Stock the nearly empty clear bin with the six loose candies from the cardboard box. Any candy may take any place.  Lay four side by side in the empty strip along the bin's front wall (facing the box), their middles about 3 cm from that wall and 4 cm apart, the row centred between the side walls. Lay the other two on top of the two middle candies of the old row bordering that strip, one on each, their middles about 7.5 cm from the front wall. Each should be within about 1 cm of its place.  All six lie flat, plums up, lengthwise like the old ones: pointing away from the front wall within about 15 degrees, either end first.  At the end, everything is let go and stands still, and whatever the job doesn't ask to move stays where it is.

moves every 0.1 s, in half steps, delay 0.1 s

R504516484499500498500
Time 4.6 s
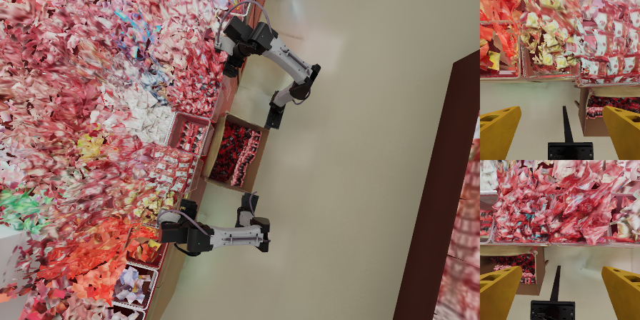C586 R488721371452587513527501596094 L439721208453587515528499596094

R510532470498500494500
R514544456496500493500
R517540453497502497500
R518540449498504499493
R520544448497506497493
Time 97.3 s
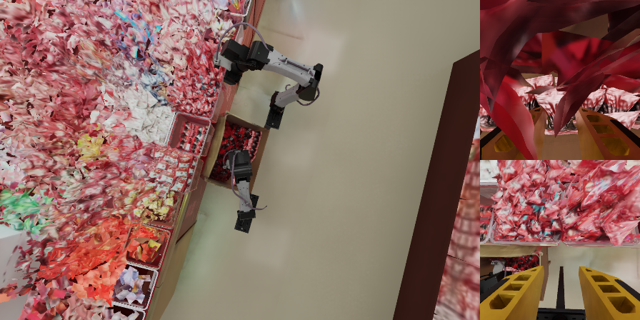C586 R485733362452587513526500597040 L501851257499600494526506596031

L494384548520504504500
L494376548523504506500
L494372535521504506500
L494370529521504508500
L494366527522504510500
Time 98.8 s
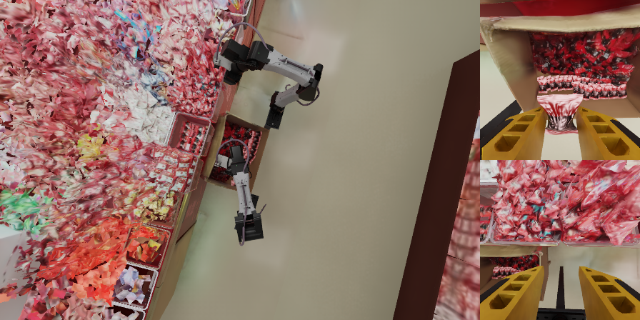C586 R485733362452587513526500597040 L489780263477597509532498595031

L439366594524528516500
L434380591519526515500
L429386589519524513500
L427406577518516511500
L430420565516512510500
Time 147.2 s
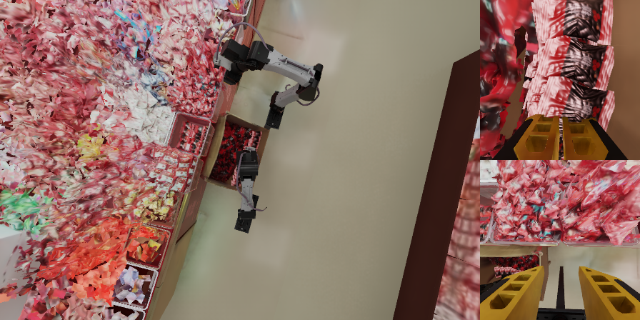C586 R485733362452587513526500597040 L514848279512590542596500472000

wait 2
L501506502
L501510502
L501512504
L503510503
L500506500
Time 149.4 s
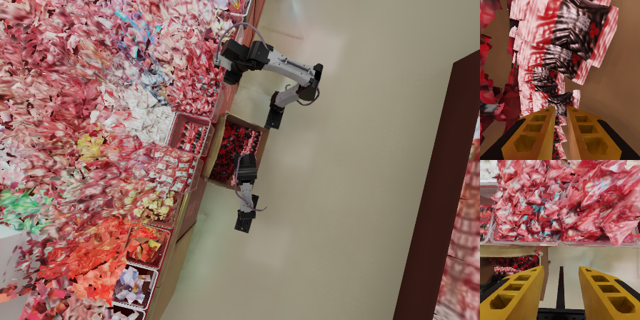C586 R485733362452587513526500597040 L511848263510597522596496473012

L487482512485502511506
L486484509485502511513
L487484504481502512513
L488486508485502511506
L491486513494462506500
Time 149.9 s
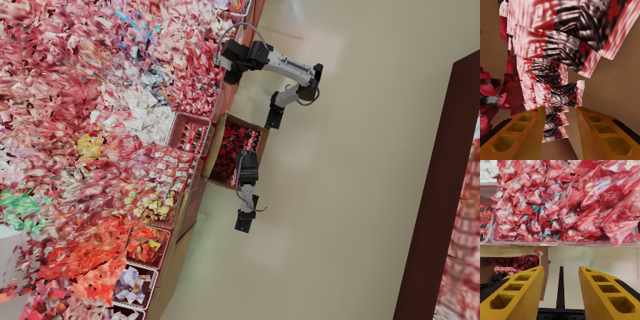C586 R485733362452587513526500597040 L509847261503600500596497472034

L493488511499422504500
L497490503499390502506
L497490503499374502506
L497490503501364502506
L497490505501362502500
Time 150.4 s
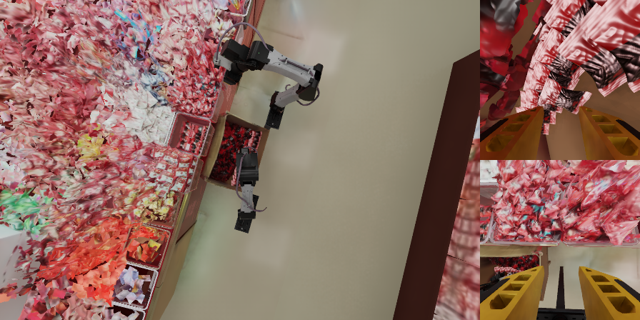C586 R485733362452587513526500597040 L508847262501600499597500522040

L498490501500360500505
L498490501500358500500
L498490501500358500500
L498490499498358501500
L498490499498396501500
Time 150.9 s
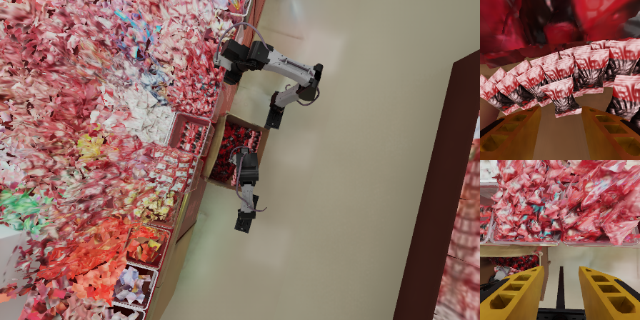C586 R485733362452587513526500597040 L508847262500600499547501588046

L497490503501436502500
L496490501500468500500
L496490501500484500500
L496490501500492500500
L496490501
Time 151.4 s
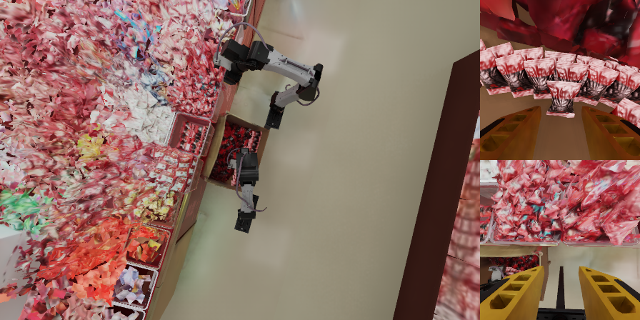C586 R485733362452587513526500597040 L508847262500600498515502599046

L497490503
L497490505
L500492506
L499496502
hold
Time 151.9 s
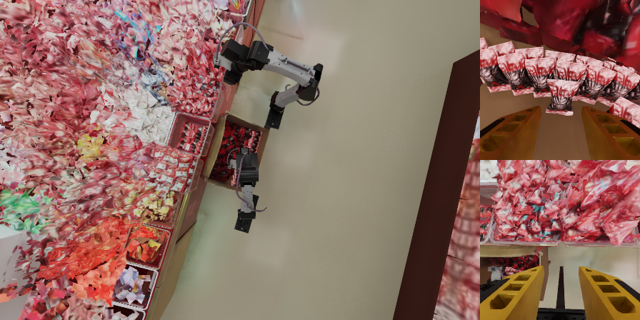C586 R485733362452587513526500597040 L508846262500600499513501599046

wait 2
L500506500500506500500
L502512499500512500500
L502516499500514500500
L503520497498516501500
L504526499498518501500
L503530497498518501500
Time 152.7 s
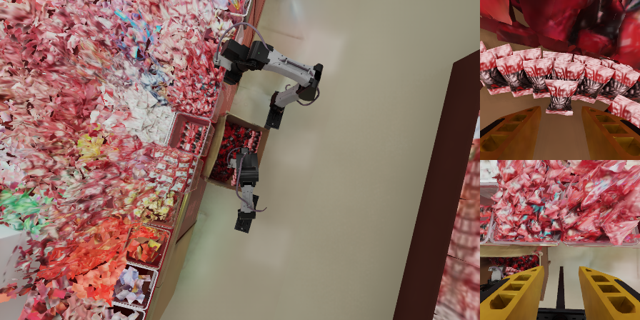C586 R485733362452587513526500597040 L508846263500600499518501598046

L501528491496514501500
L501524489496510501500
L501520491496506501500
L501520491496506501500
L501520491
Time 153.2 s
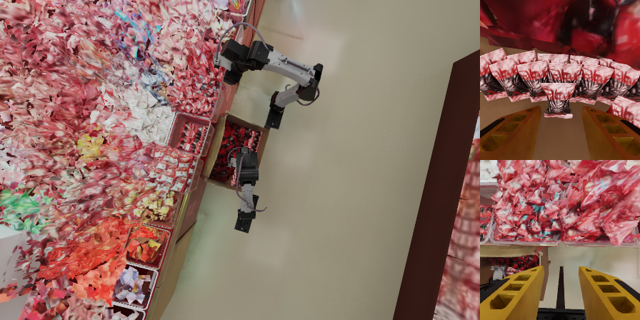C586 R485733362452587513526500597040 L508847263500600500522500597046

L501520491
L501514491
L501506498
hold
hold
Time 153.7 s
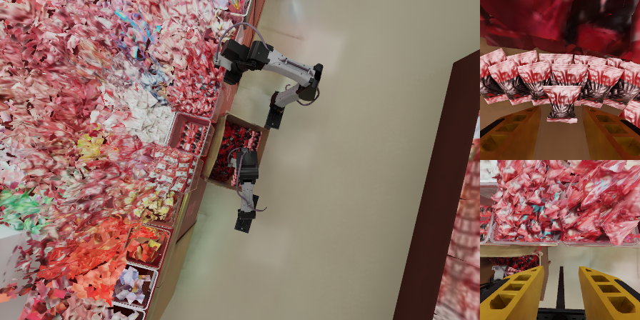C586 R485733362452587513526500597040 L508849262500600498524502597046

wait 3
L502502501
L503504503
L503510503
L501514502
L499516498
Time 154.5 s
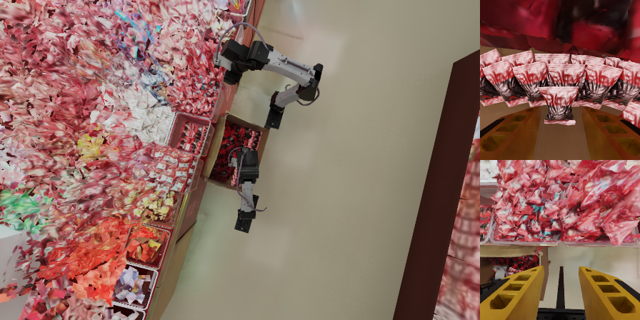C586 R485733362452587513526500597040 L509850263500600498525502597046

L499512498
L499508498
L500508500
L500506500
hold
